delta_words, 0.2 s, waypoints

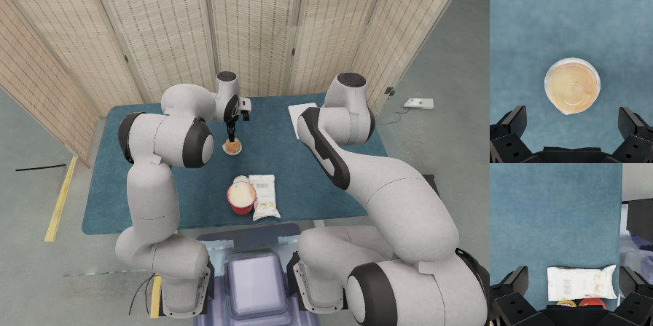R 249 799 519, -1 100 1, 3 1 -100, 85. L -71 1003 756, 0 100 -1, 6 -1 -100, 85. Camera 1123, -1 86 51, 100 1 0

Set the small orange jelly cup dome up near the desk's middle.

done
